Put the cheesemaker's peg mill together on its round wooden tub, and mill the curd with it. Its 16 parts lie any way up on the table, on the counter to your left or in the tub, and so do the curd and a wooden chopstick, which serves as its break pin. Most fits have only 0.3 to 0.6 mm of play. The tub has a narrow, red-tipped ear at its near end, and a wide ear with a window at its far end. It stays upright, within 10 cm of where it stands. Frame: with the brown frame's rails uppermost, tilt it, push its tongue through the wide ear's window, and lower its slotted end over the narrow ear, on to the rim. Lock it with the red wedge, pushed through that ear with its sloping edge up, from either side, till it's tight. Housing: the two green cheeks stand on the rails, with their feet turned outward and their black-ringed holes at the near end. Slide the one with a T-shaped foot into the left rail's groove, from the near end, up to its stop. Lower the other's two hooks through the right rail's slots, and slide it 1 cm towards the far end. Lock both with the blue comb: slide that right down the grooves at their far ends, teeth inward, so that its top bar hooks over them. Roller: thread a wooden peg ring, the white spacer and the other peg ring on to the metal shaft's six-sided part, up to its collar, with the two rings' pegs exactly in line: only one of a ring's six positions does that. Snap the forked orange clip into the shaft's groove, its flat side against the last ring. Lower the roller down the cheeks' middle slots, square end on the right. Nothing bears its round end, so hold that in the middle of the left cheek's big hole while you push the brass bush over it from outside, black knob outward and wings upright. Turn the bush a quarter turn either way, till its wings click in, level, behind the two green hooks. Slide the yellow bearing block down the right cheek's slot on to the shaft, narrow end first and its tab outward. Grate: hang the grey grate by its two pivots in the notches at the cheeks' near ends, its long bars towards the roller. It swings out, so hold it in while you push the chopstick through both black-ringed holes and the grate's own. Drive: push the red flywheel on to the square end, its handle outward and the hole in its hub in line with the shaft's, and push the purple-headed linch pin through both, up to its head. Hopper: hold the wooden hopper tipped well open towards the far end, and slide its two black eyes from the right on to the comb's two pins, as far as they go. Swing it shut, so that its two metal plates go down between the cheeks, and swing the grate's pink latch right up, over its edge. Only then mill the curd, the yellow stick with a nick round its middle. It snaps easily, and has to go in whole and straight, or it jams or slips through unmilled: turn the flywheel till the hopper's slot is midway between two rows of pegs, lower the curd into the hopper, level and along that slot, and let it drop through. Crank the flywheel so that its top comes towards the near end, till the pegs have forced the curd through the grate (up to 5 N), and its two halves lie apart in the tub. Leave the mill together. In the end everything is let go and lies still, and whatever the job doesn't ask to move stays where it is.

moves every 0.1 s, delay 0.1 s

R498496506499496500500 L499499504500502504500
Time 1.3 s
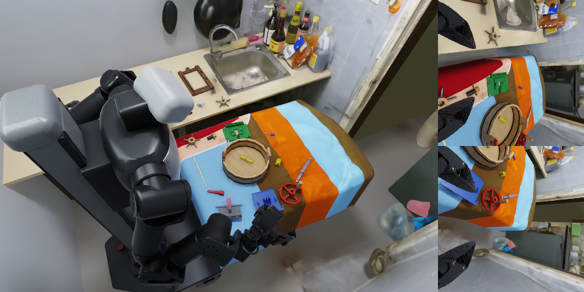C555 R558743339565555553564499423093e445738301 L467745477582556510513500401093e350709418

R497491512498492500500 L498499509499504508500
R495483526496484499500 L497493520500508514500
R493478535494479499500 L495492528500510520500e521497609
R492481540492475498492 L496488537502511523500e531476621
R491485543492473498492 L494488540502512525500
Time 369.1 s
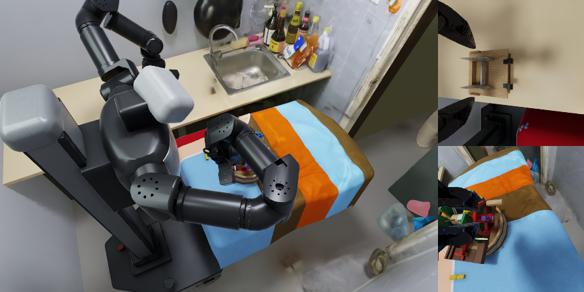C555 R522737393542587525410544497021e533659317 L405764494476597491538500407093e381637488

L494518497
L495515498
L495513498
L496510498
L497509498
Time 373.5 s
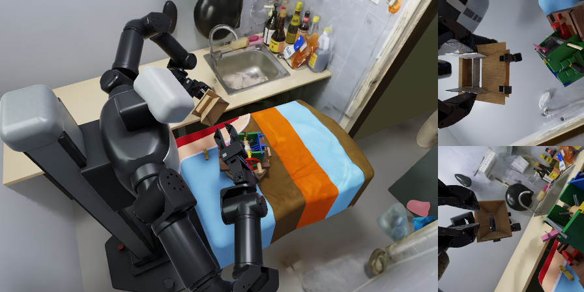C555 R500703413472513595417547469025e506683266 L485706444556479420559442557072e422658501

L524482482484491498490
L515488486489495499490e519503496
L508493494494498500490e516498497
L501498495
hold
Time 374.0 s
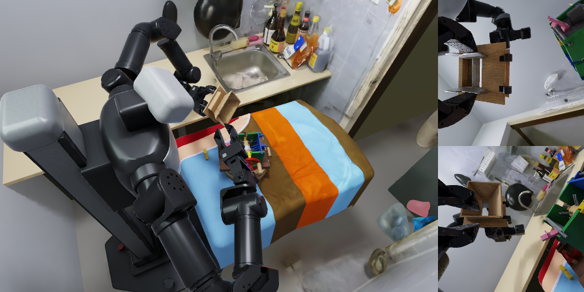C555 R500703413472513595417547469025e506683266 L495699438564462433550455574072e429661500

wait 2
R498501508
R496502516
R494500521
R494500521501500500500
R495500517
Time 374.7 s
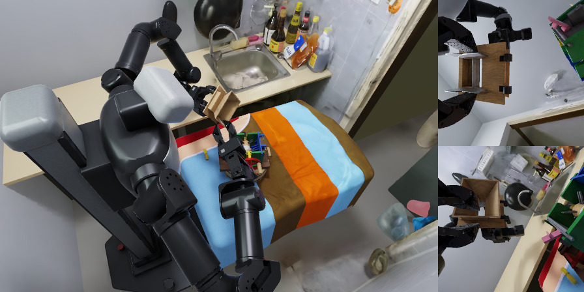C555 R498704419472513595417547469025e509687270 L495699438564462433551456574072e429661500

R496500513
R499500507
R500499502
R501500501500501500475
R501500501500501500475
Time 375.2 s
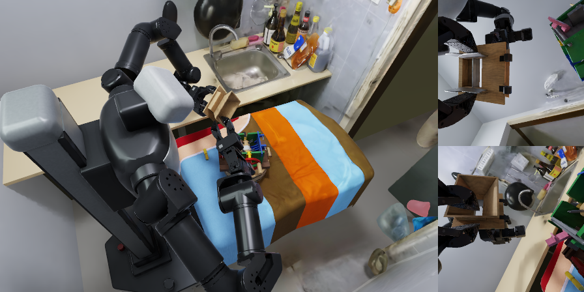C555 R497705424473513595417547470022e512690274 L495699438564462433551456574072e429661500

R500499500500500500483
hold
hold
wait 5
L500500500500500500514
L500500500500500500511
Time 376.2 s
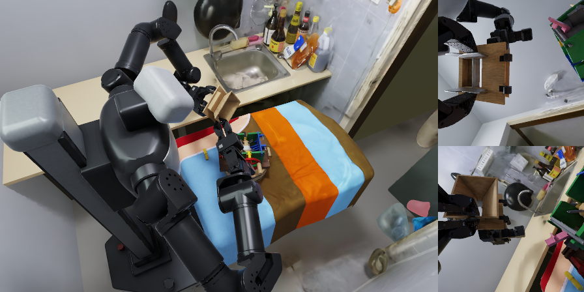C555 R497705424473513595417547470003e512690274 L495699438564462433551456574072e429661500

L500500500500500500510
L500500500500500500505
hold
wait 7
L496502503
L493504507
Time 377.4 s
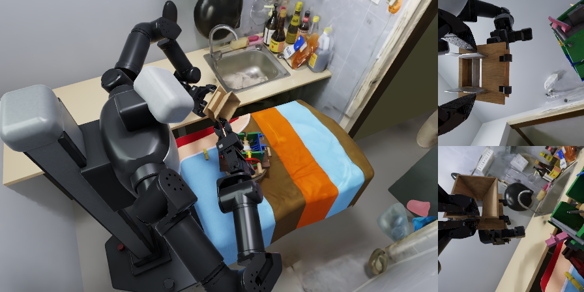C555 R497705424473513595417547470003e512690274 L494699438564462433551456574082e429661500

L491507511
L490507513
L488508515e491506502
L488508515e490506502
R507502497498498498498 L493506509501499500510
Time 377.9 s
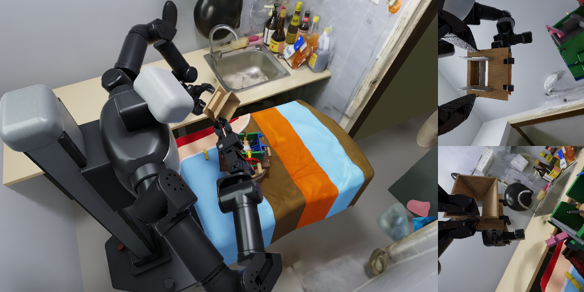C555 R497705424473513595417547470003e512690274 L489703443564462433551456574082e425664501

R514504494495495497498 L497503505501499499510
R531506489491492493498 L499501502501500499509
R541507484488489490498
R552507482485488489498
R554507481484486488498
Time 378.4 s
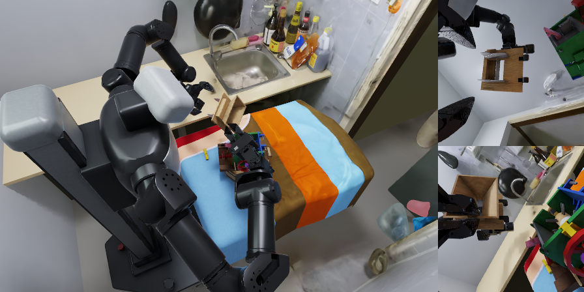C555 R508709417460531586428548449003e515686276 L487704445564462433550455574092e423665501

R553505483485487488498
R551506484486488489498
R545505485487488490498
R544506486488490491498e519485531
R536506488490491493498e516484528
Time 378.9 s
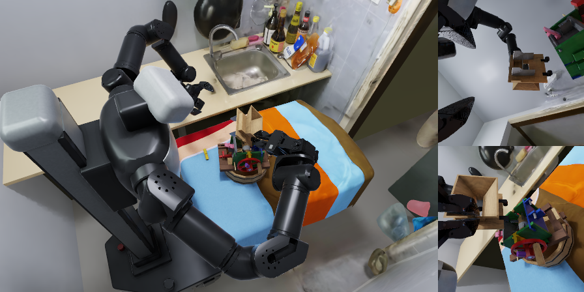C555 R531713407450560562454542422003e524682290 L487704445564462433550455574092e423665501

R532506489490493494498
R524505492492494495498
R519503495494496496498
R510507498497498498498e504489509
R503510501e502489503
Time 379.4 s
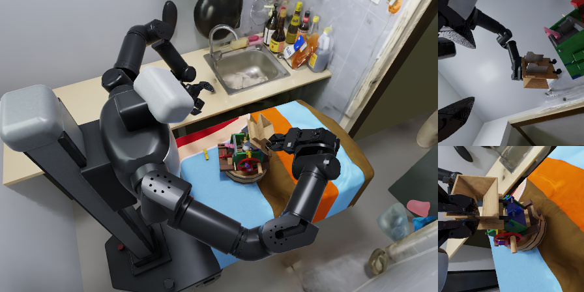C555 R544716403450572547467535412003e530678300 L487704445564462433550455574092e423665501

R501514500
R501514501
R500513502
R499514502e501496502
R499509501e501494501
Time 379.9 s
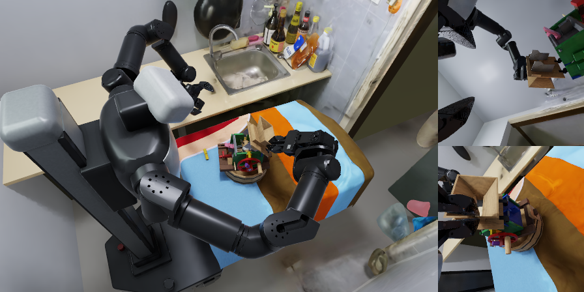C555 R545721404450573547467535412003e530676302 L487704445564462433550455574092e423665501

R498506499
R498501500
hold
hold
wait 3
Re501486501
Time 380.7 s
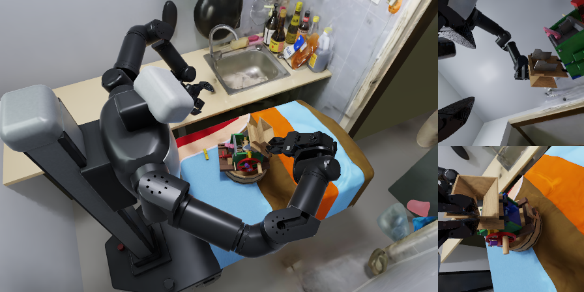C555 R545723404450573547467534412003e531673302 L487704445564462433550455574092e423665501

Re503471503
R503501498e502463506
R504502497e501463509
R504502497e500464512
R504502497e499465515
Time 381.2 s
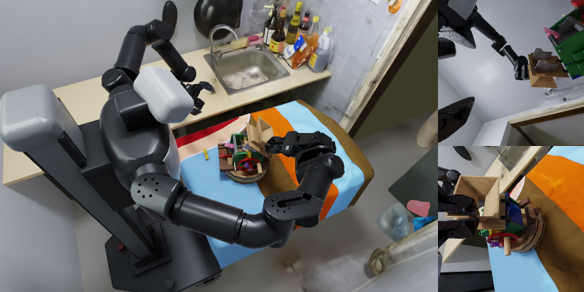C555 R543723404449572548467535412003e531660305 L487704445564462433550455574092e423665501

R504502497e498466518
R504502497e497468521
R504501496e496471523
R503501496
R503502496
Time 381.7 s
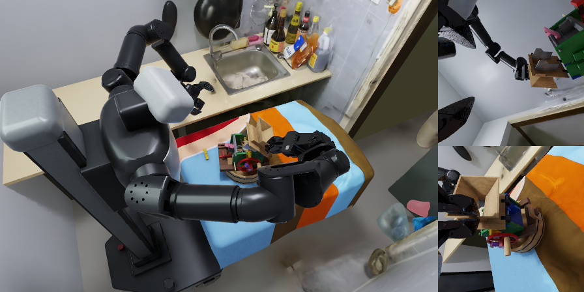C555 R543723404449572547467534412003e530646314 L487704445564462433550455574092e423665501

R503500499
R502499501
R502499501
R502499501
R503499501
R503499501
R502499500
hold
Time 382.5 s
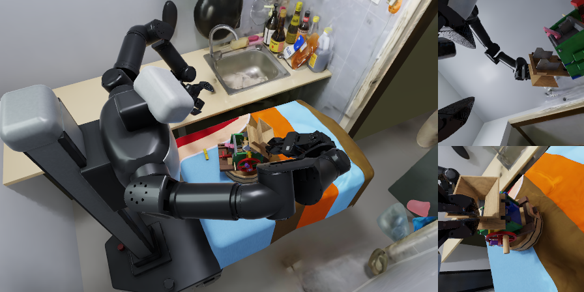C555 R544723403449573546467534412003e530645315 L487704445564462433550455574092e423665501

hold
R502499500501500502498
R502498500501499503498
R502499500501499504498
R502499501502498505498
R502500503501499503498
R500502505
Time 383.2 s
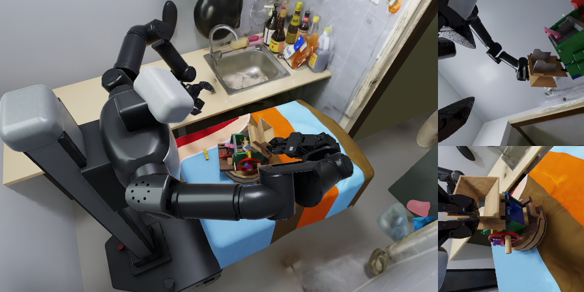C555 R545722403444569547467533412003e531649316 L487704445564462433550455574092e423665501

R499500504
R500499502
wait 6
R499500502
R499500504
R499500505
R499500504
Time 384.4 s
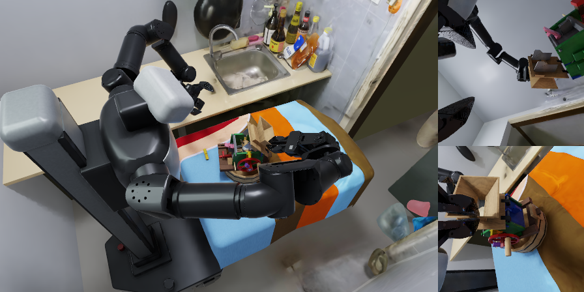C555 R545722405444568547467533412003e532650318 L487704445564462433550455574092e423665501

R499500504
R499500504
R498500503501500498498
R496501502501500496498
R496500500500500495498
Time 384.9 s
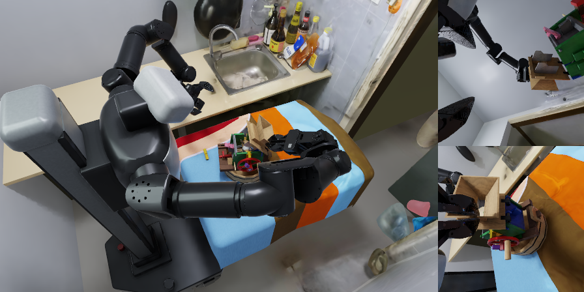C555 R544723407445569547467534412003e532649319 L487704445564462433550455574092e423665501

R496500500500500495498
R496500500500500495498
R496500499500500495498
R496500499500500495498
R496500500500500496498
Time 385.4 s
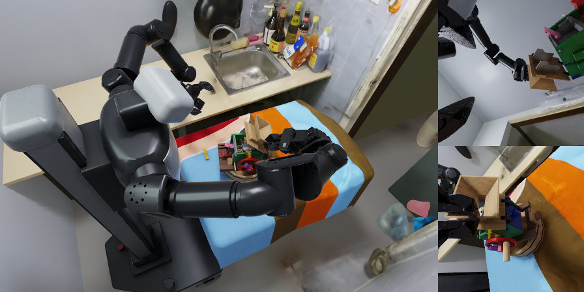C555 R542723408452573548471538412003e530643317 L487704445564462433550455574092e423665501

R496500500500500496498
R496500500501500495498
R496500500501499495498
R496500500500500495498
R497500500
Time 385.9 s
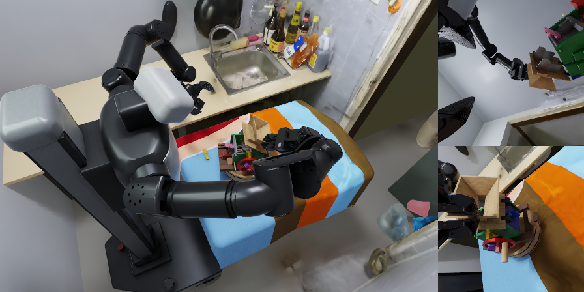C555 R541723408457577548474540412003e528639315 L487704445564462433550455574092e423665501

R499499499
hold
hold
R498500500500500497498
R496501501501500494498
R494501503501500492498
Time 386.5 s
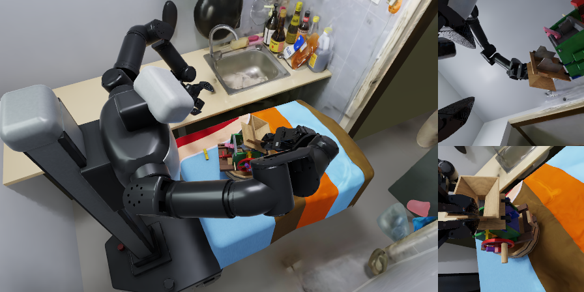C555 R540724408461578548475541412003e527636314 L487704445564462433550455574092e423665501

R493501503501500492498
R495500502500500494498
R496500501500500495498
R496501502501499494498
R495501502501499494498
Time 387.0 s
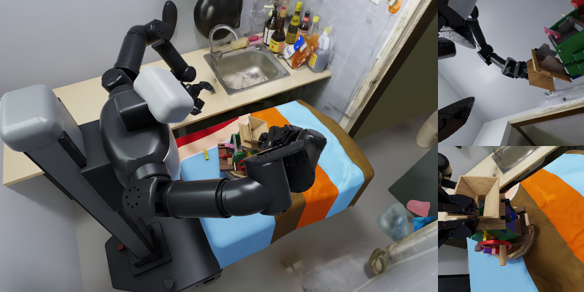C555 R537725410471582549481545413003e523630312 L487704445564462433550455574092e423665501

R497500501500500496498
R496501501500500496498
R495502501501500494498
R496501501501500496498
R498499501
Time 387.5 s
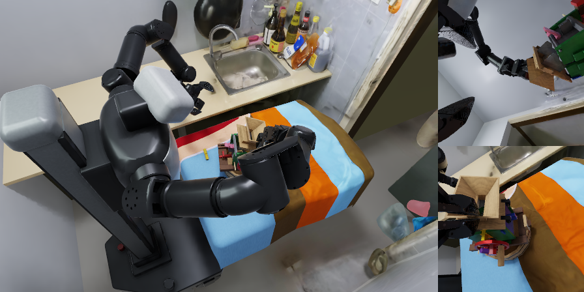C555 R536726410479584549485547413003e521626312 L487704445564462433550455574092e423665501

hold
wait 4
R497501501500500495498
R494503500501500491498
R491506499501499486498
R490507499501499484498
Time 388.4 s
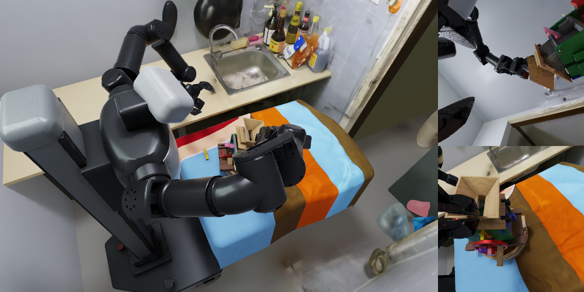C555 R534727410487586550490549413004e518622311 L487704445564462433550455574092e423665501

R493505499501500488498
R494504499501500491498
R495504499500499491498
R495504499500499491498
R496504499500500492498
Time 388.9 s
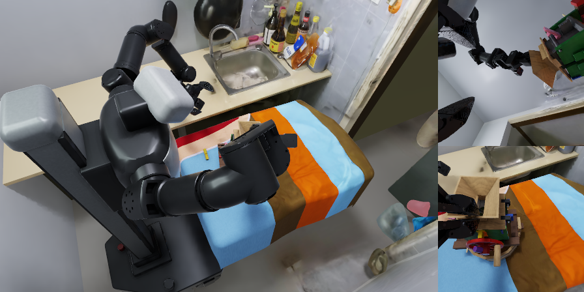C555 R531729410504586551500551414004e513615313 L487704445564462433550455574092e423665501

R496504500500499493498
R497502500500499496498
R497503500500499496498
R497504500500500494498
R497502500500500496498
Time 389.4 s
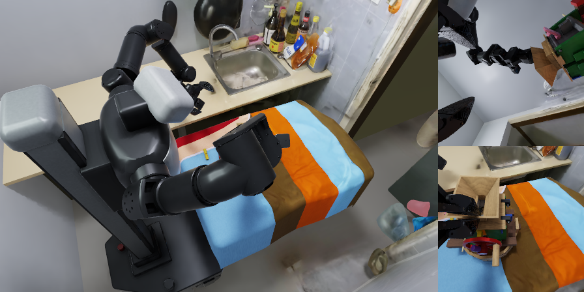C555 R530731409513585552505552414003e511613316 L487704445564462433550455574092e423665501

R498501500
hold
hold
R499500500500499500514
R499500500500499500509
R500500500500500500507
